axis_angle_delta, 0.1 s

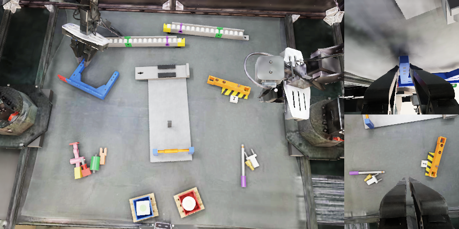R 11 -226 226, 1 39 -92, 100 0 1, 2. L 197 292 21, -51 23 -83, -41 -91 0, 14. Camera -209 -11 784, 29 0 -96, 3 -100 1

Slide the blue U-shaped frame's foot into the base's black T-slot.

right position: 0.0 0.0 0.0; rotation: 0.40 0.66 0.63 0.1; gripper: 0.1
left position: 0.2 -0.1 2.8; rotation: -0.49 -0.86 0.15 0.9; gripper: 0.0
